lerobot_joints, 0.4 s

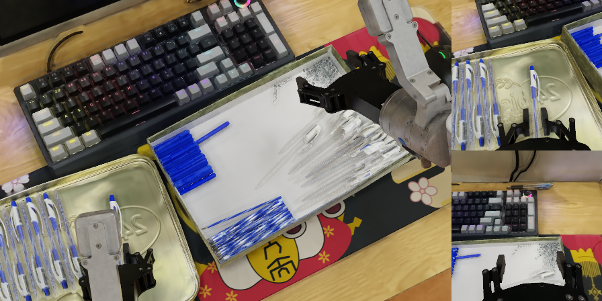R joints -7 19 -1 -125 31 59 -11, 468 -226 119, 81 12 -57, 13 -99 -2, 71. L joints 16 21 27 -122 -28 43 29, 385 108 15, 75 -16 -64, -21 -98 0, 16. Camera 136 67 828, 37 -16 -91, -40 -91 0
{"right_j1.pos": -7.5, "right_j2.pos": 19.4, "right_j3.pos": -0.9, "right_j4.pos": -125.4, "right_j5.pos": 30.6, "right_j6.pos": 59.4, "right_j7.pos": -11.5, "right_grip.pos": 100, "left_j1.pos": 16.4, "left_j2.pos": 20.7, "left_j3.pos": 27.0, "left_j4.pos": -121.7, "left_j5.pos": -28.2, "left_j6.pos": 43.4, "left_j7.pos": 28.6, "left_grip.pos": 23}

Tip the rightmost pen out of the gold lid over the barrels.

{"right_j1.pos": -7.5, "right_j2.pos": 19.4, "right_j3.pos": -0.9, "right_j4.pos": -125.4, "right_j5.pos": 30.6, "right_j6.pos": 59.4, "right_j7.pos": -11.5, "right_grip.pos": 100, "left_j1.pos": 16.3, "left_j2.pos": 20.8, "left_j3.pos": 27.2, "left_j4.pos": -121.2, "left_j5.pos": -27.8, "left_j6.pos": 42.3, "left_j7.pos": 28.4, "left_grip.pos": 22}
